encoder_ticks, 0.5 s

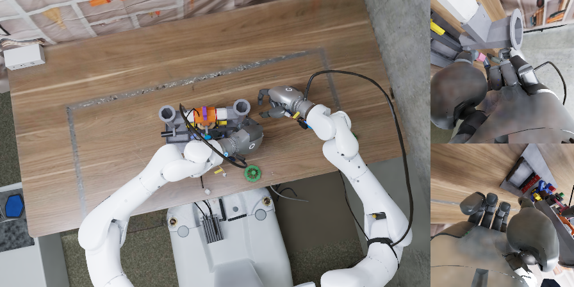R joints -39 -53 -16 -108 -12 -16 46, 574 -201 167, -9 47 -88, -96 18 20, 28, tips -49 -140 239, -46 -177 238, -11 -127 172, 11 -127 167, 23 -134 139. L joints -4 30 63 -106 83 -48 -12, 517 -124 223, 80 -9 -59, -6 -100 7, 12, tips -67 153 217, -68 175 219, -32 148 127, -13 151 125, 2 166 111. Camera 290 20 1384, 16 -3 -99, -21 -98 0
1599,1440,1862,815,1915,1870,2567,28,-49,-140,239,-46,-177,238,-11,-127,172,11,-127,167,23,-134,139,1999,2389,2763,838,2987,1505,1907,12,-67,153,217,-68,175,219,-32,148,127,-13,151,125,2,166,111

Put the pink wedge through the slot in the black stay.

1599,1440,1862,815,1915,1870,2567,30,-48,-140,239,-46,-177,238,-11,-127,172,11,-127,167,23,-134,139,2006,2389,2771,845,2998,1509,1917,0,-67,153,217,-68,175,219,-32,148,127,-13,151,125,2,166,111
